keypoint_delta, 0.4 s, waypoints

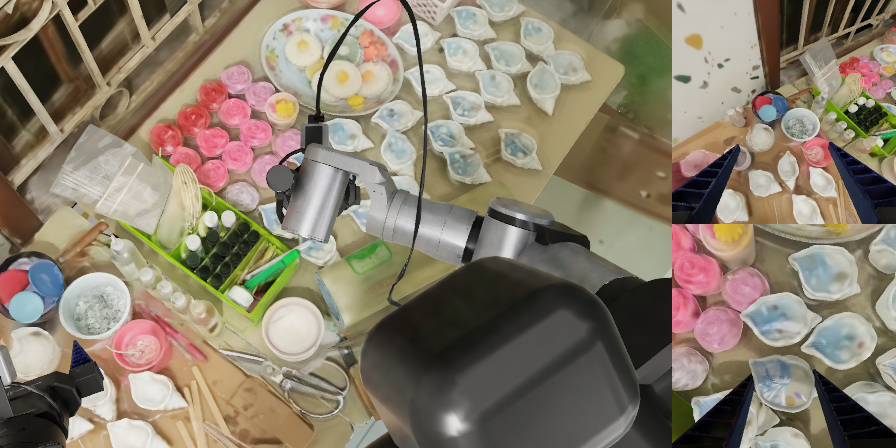R -30 1267 522, -4 90 43, 100 3 3, 64. L -379 1047 206, -25 60 76, 94 -3 33, 103. Camera 1302, 0 94 35, 100 0 0

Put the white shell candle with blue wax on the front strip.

R498492498516501500484499500
